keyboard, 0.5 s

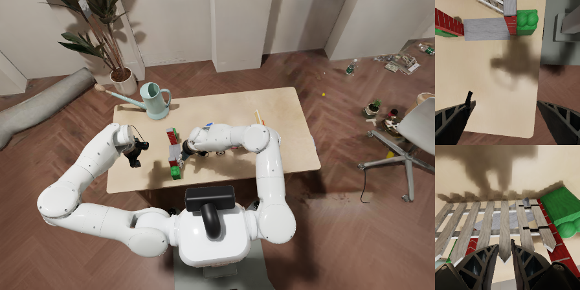R -206 1177 584, -46 87 20, -39 0 -92, 14. L -398 1074 501, 1 100 9, 16 9 -98, 75. Camera 1304, -2 89 46, 100 2 0

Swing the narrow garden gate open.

R> d15 s12 e19 x14
